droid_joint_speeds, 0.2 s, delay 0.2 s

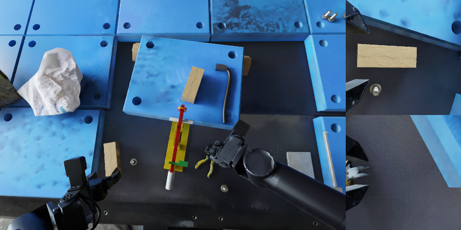R joints -7 -32 62 -86 -111 1 -58, 183 -135 -38, -4 3 -100, -56 -83 0, 42. L joints 38 63 -40 -116 72 -8 45, 97 302 53, 34 7 -94, 22 -98 0, 80. Camera 161 19 764, 24 4 -97, 4 -100 -4

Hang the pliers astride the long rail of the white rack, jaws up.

[0.00, 0.00, 0.00, 0.00, 0.00, 0.00, 0.00, 1.00, 0.00, 0.00, 0.00, 0.00, 0.00, 0.00, 0.00, 0.22]
